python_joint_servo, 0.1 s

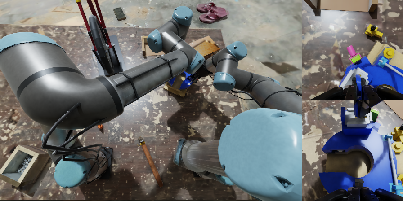R joints 69 -88 126 -130 -70 97, 484 -246 113, 16 31 -94, 89 -46 0, 0. L joints 41 -61 80 -111 -89 -236, 554 -123 154, 3 -1 -100, 12 -99 2, 8. Camera 82 12 780, 36 -3 -93, -1 -100 2
right.servo_j([1.212, -1.538, 2.204, -2.276, -1.217, 1.692])
right.gripper.move(0.000)
left.servo_j([0.717, -1.059, 1.395, -1.937, -1.557, -4.114])
left.gripper.move(0.008)

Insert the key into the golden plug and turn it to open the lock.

left.servo_j([0.718, -1.059, 1.396, -1.939, -1.560, -4.025])
left.gripper.move(0.000)
